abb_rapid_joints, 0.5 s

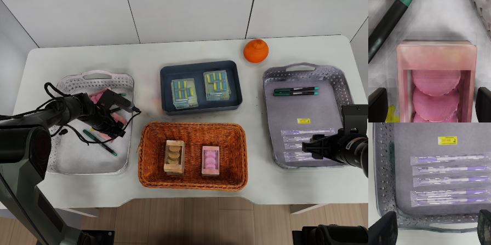R joints -2 52 -35 0 48 0, 218 -313 203, 46 -3 -89, -5 -100 0, 64. L joints 1 113 -58 -9 29 42, 362 277 22, 15 -10 -98, -56 -83 0, 70. Camera -2 1 864, 40 4 -92, -3 -100 -6
T_ROB_R: MoveAbsJ [-1.7,52.4,-35.0,-0.5,48.3,0.0], vmax, fine, tool0;
T_ROB_R: g_MoveTo 64.3;
T_ROB_L: MoveAbsJ [0.8,113.1,-58.4,-9.4,29.1,41.6], vmax, fine, tool0;
T_ROB_L: g_MoveTo 69.6;

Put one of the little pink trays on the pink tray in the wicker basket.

T_ROB_R: g_MoveTo 64.8;
T_ROB_L: MoveAbsJ [0.6,111.9,-58.5,-8.8,30.5,40.9], vmax, fine, tool0;
T_ROB_L: g_MoveTo 43.1;
